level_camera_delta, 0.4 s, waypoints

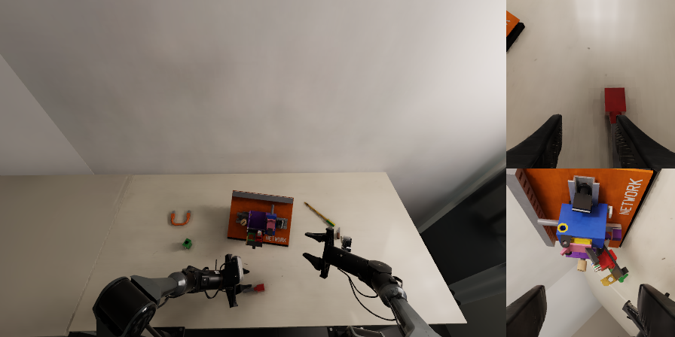R 208 742 319, -70 43 57, -8 74 -67, 70. L -4 858 239, 75 63 19, 17 9 -98, 41. Camera 926, 2 74 67, 100 -2 0

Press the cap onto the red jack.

R500500500500500500501 L512523478490502495501
